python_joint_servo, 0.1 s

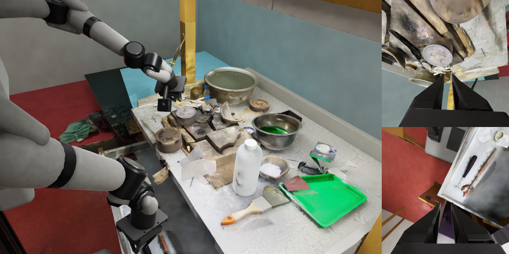R joints -69 81 -100 -110 -13 1 -54, 231 -333 215, -20 -1 -98, 92 34 -19, 22. L joints -76 27 -84 -89 -32 24 -67, 542 83 332, 41 25 -88, -71 69 -14, 17. Camera 149 -741 839, 39 72 -57, 88 -48 0
right.servo_j([-1.203, 1.422, -1.744, -1.912, -0.222, 0.026, -0.951])
right.gripper.move(0.022)
left.servo_j([-1.334, 0.464, -1.465, -1.555, -0.554, 0.417, -1.161])
left.gripper.move(0.017)

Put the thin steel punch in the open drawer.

left.servo_j([-1.293, 0.538, -1.420, -1.590, -0.440, 0.471, -1.171])
left.gripper.move(0.018)
